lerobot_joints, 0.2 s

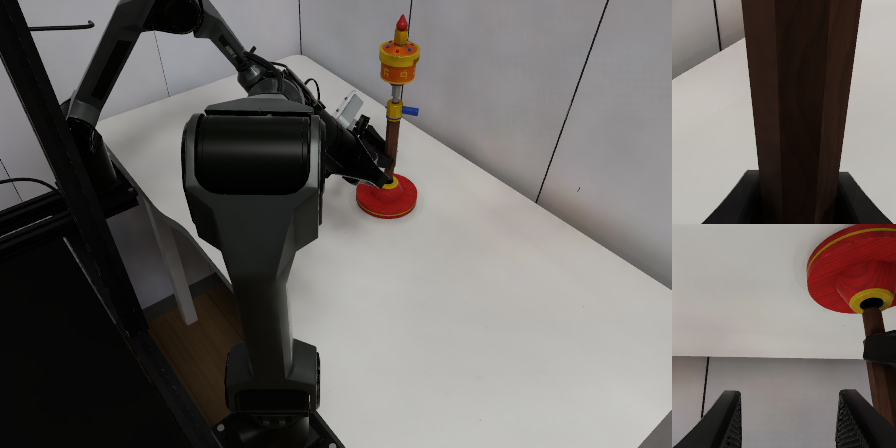R joints 51 86 -54 -44 45 -105, 292 -108 203, 62 3 -78, -4 100 1, 33. L joints -25 131 -65 43 -48 -21, 444 -11 103, 54 -79 -29, -82 -57 1, 22. Camera -134 -582 702, 45 57 -69, 78 -62 0
{"right_j1.pos": 51.5, "right_j2.pos": 85.6, "right_j3.pos": -53.8, "right_j4.pos": -43.6, "right_j5.pos": 45.1, "right_j6.pos": -105.1, "right_grip.pos": 33, "left_j1.pos": -24.8, "left_j2.pos": 130.7, "left_j3.pos": -65.2, "left_j4.pos": 42.7, "left_j5.pos": -48.3, "left_j6.pos": -21.3, "left_grip.pos": 22}

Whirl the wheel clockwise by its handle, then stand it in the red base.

{"right_j1.pos": 51.5, "right_j2.pos": 85.6, "right_j3.pos": -53.8, "right_j4.pos": -43.6, "right_j5.pos": 45.1, "right_j6.pos": -105.1, "right_grip.pos": 33, "left_j1.pos": -24.7, "left_j2.pos": 131.2, "left_j3.pos": -65.5, "left_j4.pos": 42.9, "left_j5.pos": -48.0, "left_j6.pos": -20.6, "left_grip.pos": 11}
